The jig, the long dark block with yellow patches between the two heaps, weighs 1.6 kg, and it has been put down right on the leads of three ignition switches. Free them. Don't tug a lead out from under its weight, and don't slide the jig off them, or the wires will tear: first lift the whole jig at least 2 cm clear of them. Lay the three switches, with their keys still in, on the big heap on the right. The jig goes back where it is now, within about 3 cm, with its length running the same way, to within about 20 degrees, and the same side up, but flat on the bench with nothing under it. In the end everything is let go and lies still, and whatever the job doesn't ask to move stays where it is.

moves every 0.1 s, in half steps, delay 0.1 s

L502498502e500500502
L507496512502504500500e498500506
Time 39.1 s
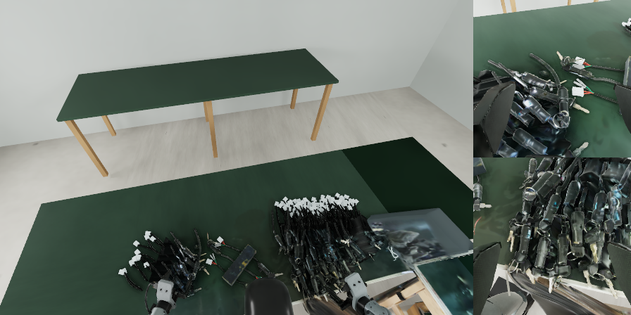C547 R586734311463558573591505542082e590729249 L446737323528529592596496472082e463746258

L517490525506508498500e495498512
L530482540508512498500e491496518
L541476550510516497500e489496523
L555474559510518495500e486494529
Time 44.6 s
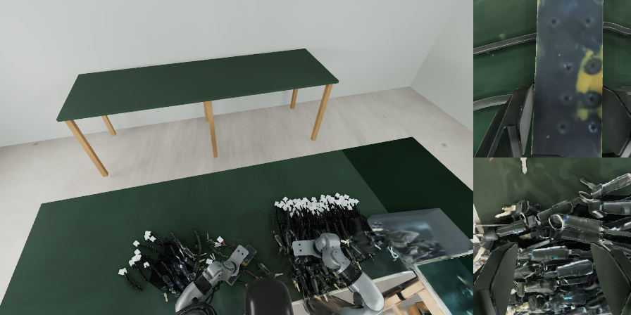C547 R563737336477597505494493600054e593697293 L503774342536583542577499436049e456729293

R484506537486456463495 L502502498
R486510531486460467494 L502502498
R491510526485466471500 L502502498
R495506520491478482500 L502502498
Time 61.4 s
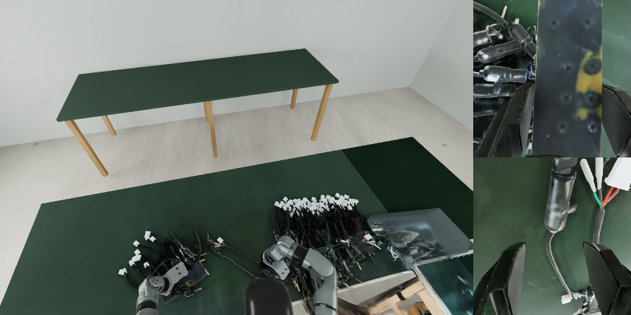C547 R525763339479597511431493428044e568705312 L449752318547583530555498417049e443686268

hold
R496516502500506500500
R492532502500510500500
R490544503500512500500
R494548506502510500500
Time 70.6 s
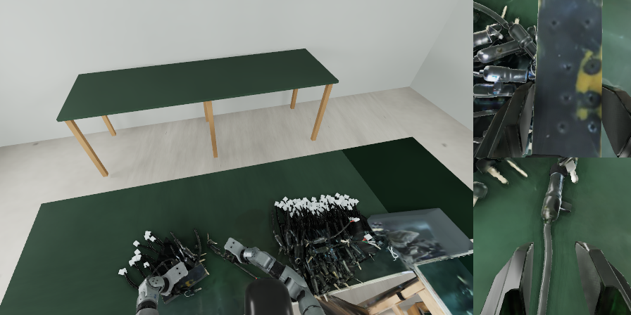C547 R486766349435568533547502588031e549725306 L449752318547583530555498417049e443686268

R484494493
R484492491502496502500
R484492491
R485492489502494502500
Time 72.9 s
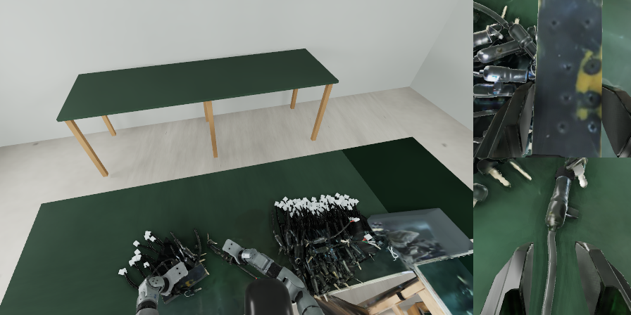C547 R484768349432566532544502590031e547726305 L449752318547583530555498417049e443686268

R500512502
R500510502
R500512502500498500494
R500512502500498502494
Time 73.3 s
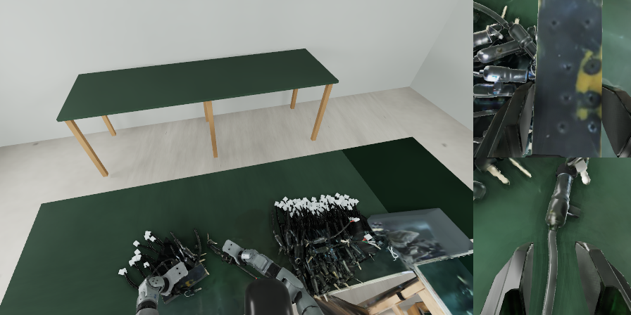C547 R483770349432565532544502590029e546726305 L449752318547583530555498417049e443686268

R500512502
R498510502
R500512502
R502512502
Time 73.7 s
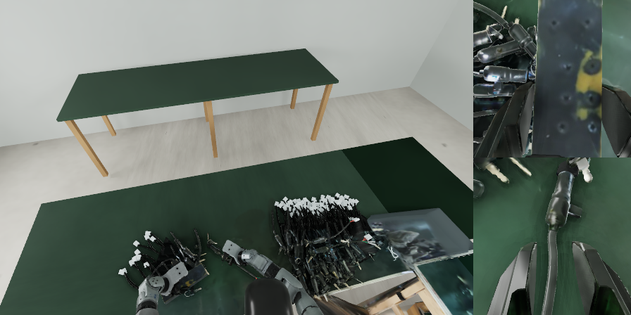C547 R483771349431565532543502590026e545726305 L449752318547583530555498417049e443686268

R504510502
R502510502
R502512500
R502512500
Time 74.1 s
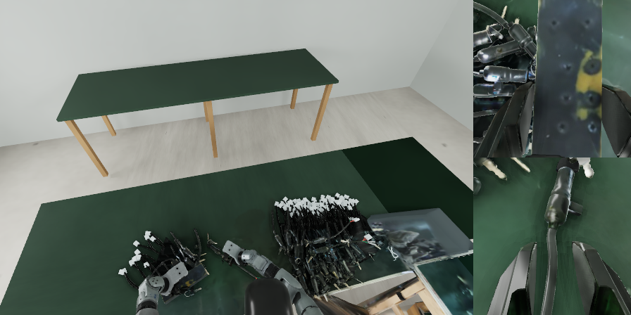C547 R483773349431565532543502590026e544726304 L449752318547583530555498417049e443686268

R502510500
R502512500
R502512500
R502512500
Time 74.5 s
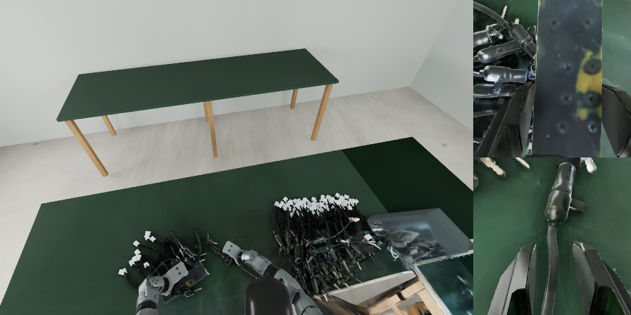C547 R483774349431565532543502590026e543726304 L449752318547583530555498417049e443686268

R502510502
R504510500
R504508502
R502508500
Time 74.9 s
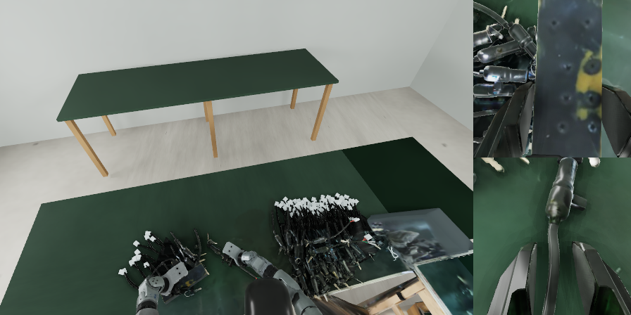C547 R482775349430564532543502590026e543727304 L449752318547583530555498417049e443686268

R504508502500500498474
R500500500500500500474
R500500500500500500488
R500500498500500500493
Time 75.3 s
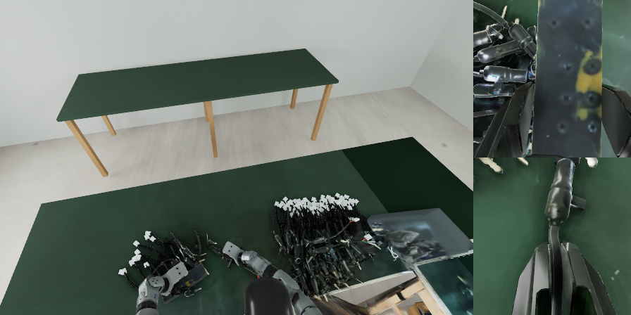C547 R482775350430564532543502590007e542726304 L449752318547583530555498417049e443686268

R500500500500500500493
R498500500500500500493
hold
hold
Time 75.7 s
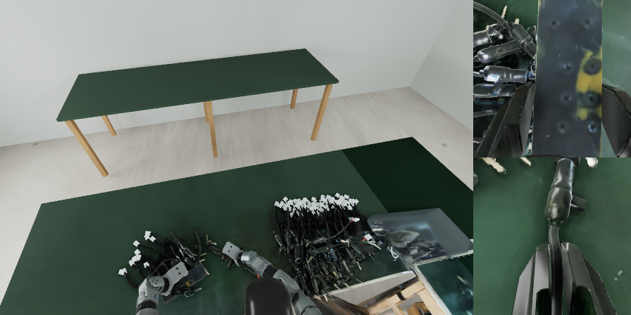C547 R482775349430564532543502590007e542727304 L449752318547583530555498417049e443686268

hold
hold
R502484500
R504468498
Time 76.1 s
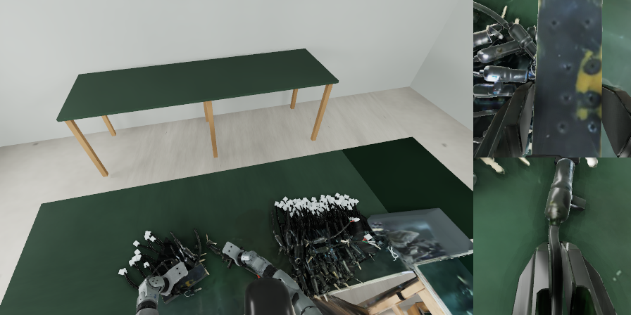C547 R482775350430564532543502590007e543726304 L449752318547583530555498417049e443686268

R498444494
R496432492
R494440492
R492450494
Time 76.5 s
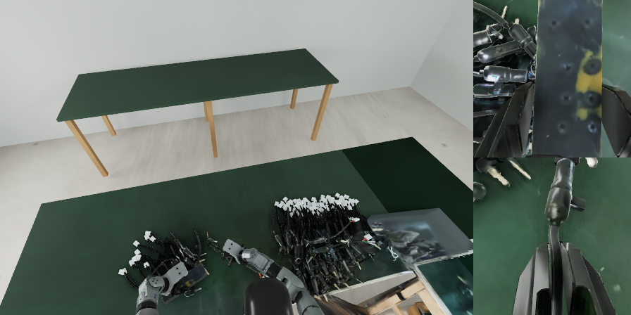C547 R484766349431565532543501590007e547726306 L449752318547583530555498417049e443686268

R494470498
R496482500
R496488502
R498488504
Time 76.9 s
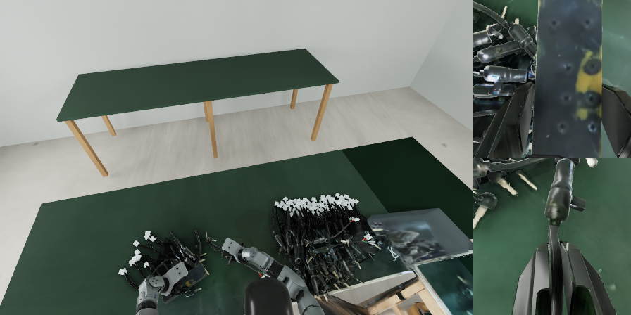C547 R483764348431565531542502591007e548725306 L449752318547583530555498417049e443686268

R498490504
R496488504
R496490502
R498494502
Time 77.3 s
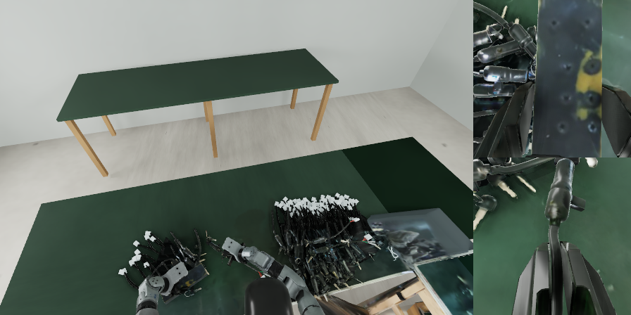C547 R483763349430564531543502590007e548725306 L449752318547583530555498417049e443686268

hold
hold
hold
R504480500
R508462500
